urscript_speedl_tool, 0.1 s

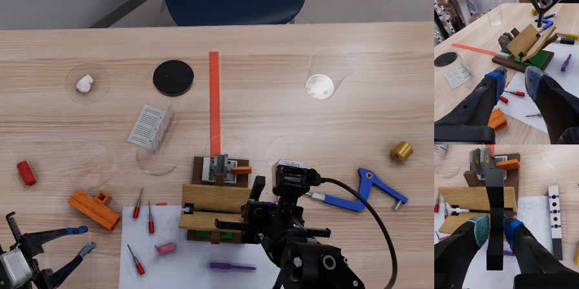R 60 680 140, -24 82 53, 95 30 -3, 13. L -190 663 90, 86 10 50, 49 14 -86, 18. Camera 814, 0 94 33, 100 0 0

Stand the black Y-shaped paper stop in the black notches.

speedl(in_tool([-0.018, 0.010, 0.023, -0.03, -0.05, 0.04]), a=5) # right
rq_move(255) # right
speedl(in_tool([0.001, 0.004, 0.008, -0.01, 0.05, 0.01]), a=5) # left
rq_move(203) # left
